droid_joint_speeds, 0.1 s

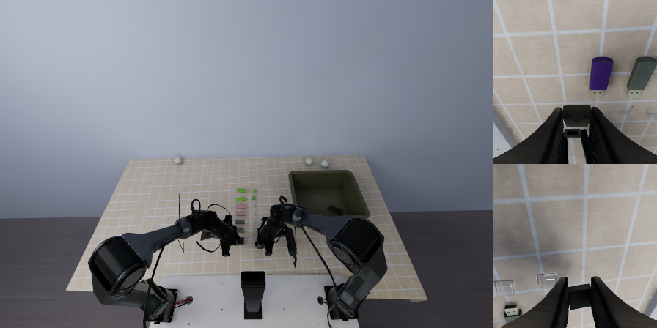R joints 40 103 -52 30 44 108, 186 -41 36, -16 30 -94, -99 -4 15, 19. L joints -37 90 -44 -32 36 -104, 190 54 66, -1 -40 -92, 100 -2 0, 18. Camera -70 9 866, 62 0 -78, -1 -100 -1

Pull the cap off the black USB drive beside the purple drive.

[0.16, 0.04, -0.06, -0.14, 0.00, 0.30, 1.00, 0.25, -0.06, 0.44, -1.08, -0.29, 1.23, 1.00]
